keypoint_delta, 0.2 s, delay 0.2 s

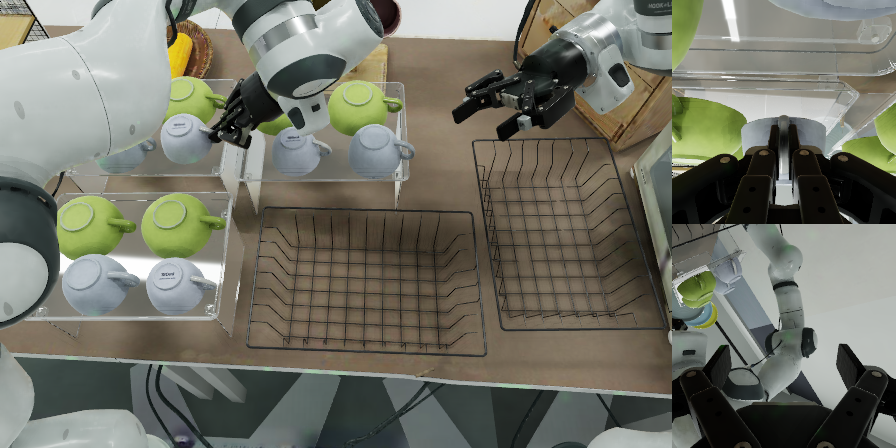R 168 536 435, -81 11 -57, 45 -51 -74, 87. L -220 675 543, -73 68 1, 0 1 -100, 8. Camera 855, -3 88 48, 100 3 0

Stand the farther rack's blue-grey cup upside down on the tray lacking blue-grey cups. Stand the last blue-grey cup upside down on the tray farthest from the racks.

R500500500498503503502498496 L503499496497497509497498493
